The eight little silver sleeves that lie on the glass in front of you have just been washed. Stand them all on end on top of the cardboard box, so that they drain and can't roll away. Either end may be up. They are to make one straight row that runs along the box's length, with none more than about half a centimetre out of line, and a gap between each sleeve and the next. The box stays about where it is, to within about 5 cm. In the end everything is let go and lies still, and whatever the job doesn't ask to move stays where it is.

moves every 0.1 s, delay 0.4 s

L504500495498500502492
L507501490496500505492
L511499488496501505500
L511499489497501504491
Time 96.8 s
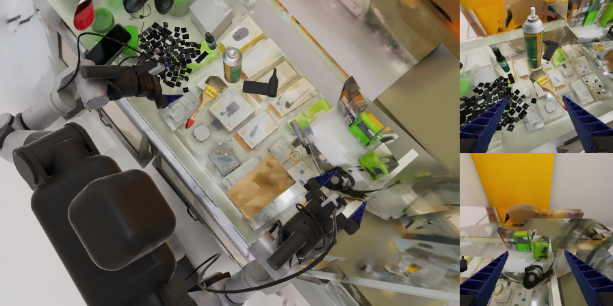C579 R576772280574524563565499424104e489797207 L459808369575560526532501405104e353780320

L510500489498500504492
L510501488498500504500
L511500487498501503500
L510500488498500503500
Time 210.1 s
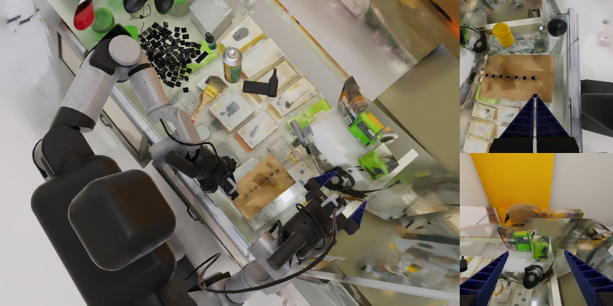C579 R576772280574524563565499424104e489797207 L502820285556576467431520431007e430750360

L502502493492494494495
L501501496496497497495
L502501497495497496495
L504500497493495493495
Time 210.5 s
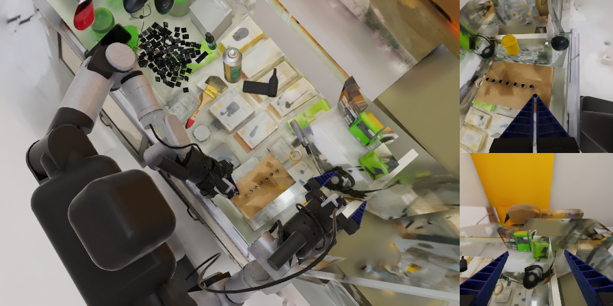C579 R576772280574524563565499424104e489797207 L504820281566565463439519423007e423760359

L501504497493494495495
L502502499495496497495
L503502500495496495495
L504502500494495493495
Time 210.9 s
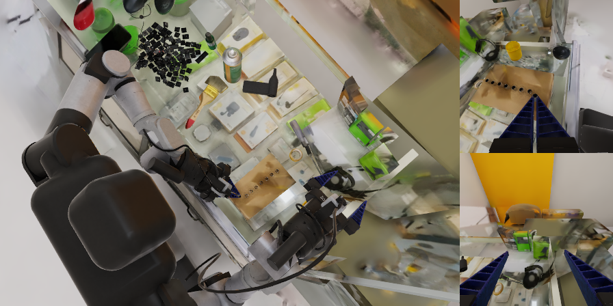C579 R576772280574524563565499424104e489797207 L504820278573556462445516418007e416768358

L501505498492494494495
L501503500495496496495
L501504501494496496495
L504502502492494493495
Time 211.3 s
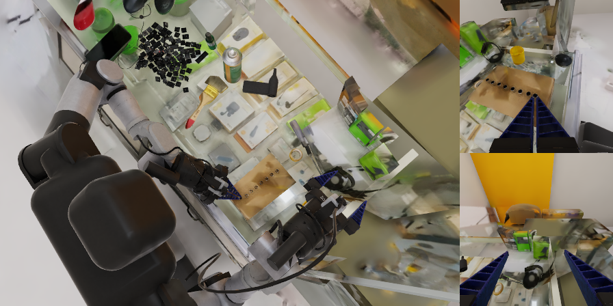C579 R576772280574524563565499424104e489797207 L505821277580547462451512414007e409776354

L501505502493494495495e472521474
L501505502494494495495e474519472
L502504503494494494495
L501507503495496497495
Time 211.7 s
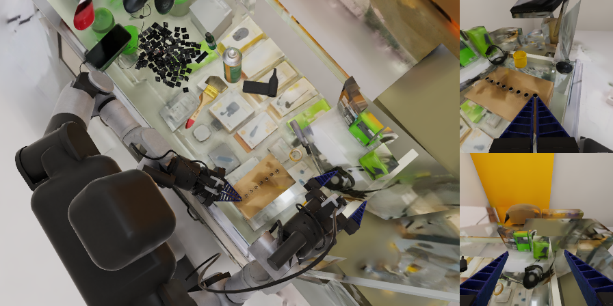C579 R576772280574524563565499424104e489797207 L506822276585536462457507410007e399784348

L501506503497498499495
L501503503499499499514
L501502503
L501500502501499500506
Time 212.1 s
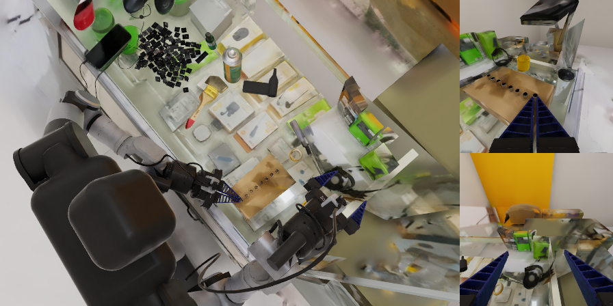C579 R576772280574524563565499424104e489797207 L506823276590526466464501407007e389791337

L501499502
hold
hold
hold
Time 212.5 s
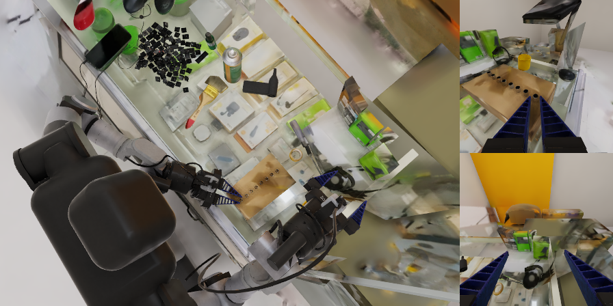C579 R576772280574524563565499424104e489797207 L506825276591524466465499406018e387793334

hold
L499496502501500501500
L497492502501500502500
L494486502502500505500
L492484504503500509500
L493478507503501509540
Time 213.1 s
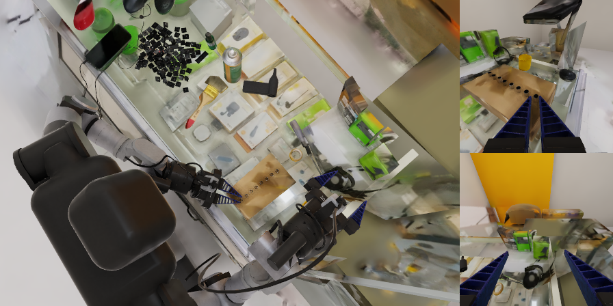C579 R576772280574524563565499424104e489797207 L506824277591525467466500406017e387792335

L495476511503502508540
L498476514504501508540
L500477516504501509540
L501481512503501508540
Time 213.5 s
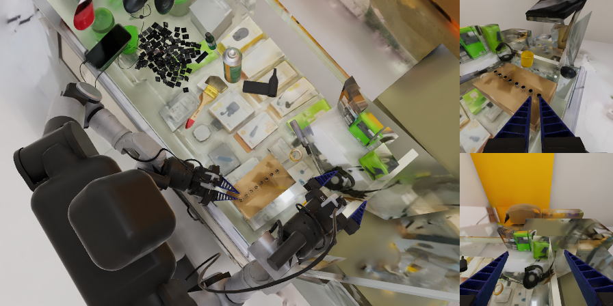C579 R576772280574524563565499424104e489797207 L503820279588535469467500406024e393786344

L503485509504500506524
L501492503502500503508
L501496501
hold
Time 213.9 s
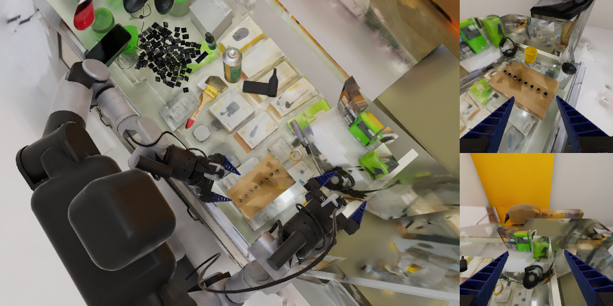C579 R576772280574524563565499424104e489797207 L502812285582549470466499406088e402775355

hold
hold
hold
hold
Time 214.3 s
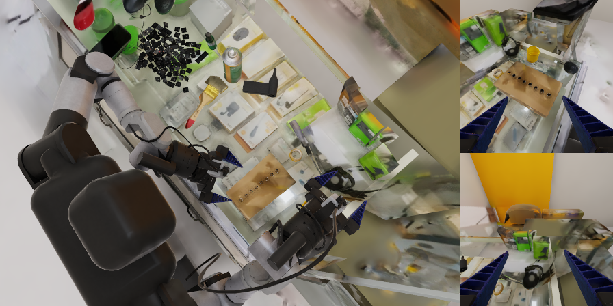C579 R576772280574524563565499424104e489797207 L503809287580553471466500406103e407771358

hold
hold
hold
hold
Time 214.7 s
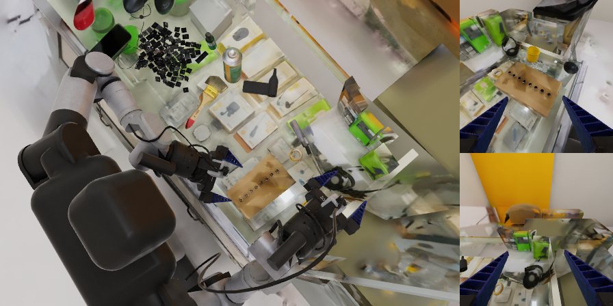C579 R576772280574524563565499424104e489797207 L503809287580553471466500406103e407771358

hold
hold
hold
hold
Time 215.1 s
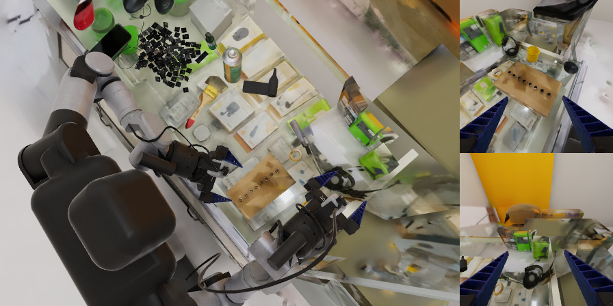C579 R576772280574524563565499424104e489797207 L503809287580553471466500406103e407771358

done
